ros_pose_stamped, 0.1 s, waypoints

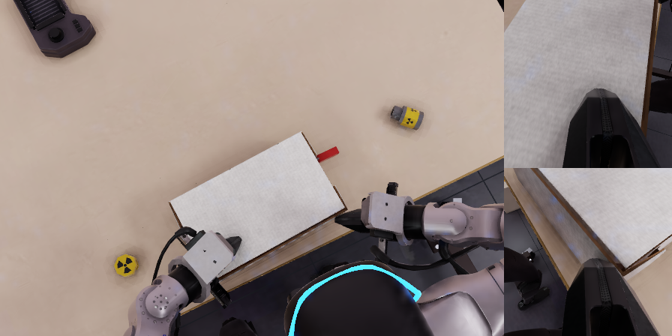R 163 -104 71, 42 72 -55, 86 -51 -1, 0. L 198 61 89, 27 -77 -57, -95 -32 -1, 0. Camera 123 67 918, 20 -9 -98, -41 -91 0
right_pose: {position: {x: 0.1631, y: -0.1036, z: 0.0713}, orientation: {x: -0.765, y: -0.434, z: -0.411, w: 0.240}}
right_gripper: {position: 0.0000}
left_pose: {position: {x: 0.1977, y: 0.0610, z: 0.0893}, orientation: {x: 0.719, y: -0.519, z: 0.378, w: 0.266}}
left_gripper: {position: 0.0000}

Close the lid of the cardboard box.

right_pose: {position: {x: 0.1508, y: -0.1300, z: 0.0797}, orientation: {x: -0.767, y: -0.433, z: -0.411, w: 0.237}}
right_gripper: {position: 0.0126}
left_pose: {position: {x: 0.1938, y: 0.0627, z: 0.0853}, orientation: {x: 0.725, y: -0.519, z: 0.363, w: 0.270}}
